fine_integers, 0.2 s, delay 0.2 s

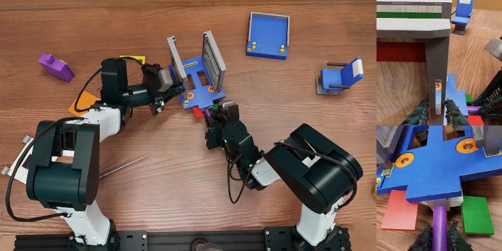R 338 -28 28, 78 40 -48, 30 -92 -26, 11. L 390 57 131, 29 -92 -26, -95 -30 -1, 12. Camera 18 46 899, 33 -1 -95, -3 -100 0
33843,-2774,2834,-24110,-1997,-13195,1086,38995,5669,13068,16432,-12144,12726,1185

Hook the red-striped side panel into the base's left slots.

33841,-2770,2836,-24104,-2006,-13184,0,38936,5673,12416,16477,-12138,12701,24
